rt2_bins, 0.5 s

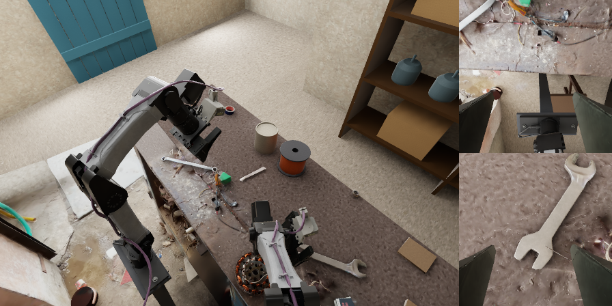R 412 -14 56, 80 -48 -37, -51 -86 0, 83. L 279 357 288, 45 0 -89, -1 -100 0, 87. Camera -4 -133 845, 45 53 -72, 76 -65 0

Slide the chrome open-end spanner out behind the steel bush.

0 133 127 106 129 128 128 32 128 128 128 128 128 128 0
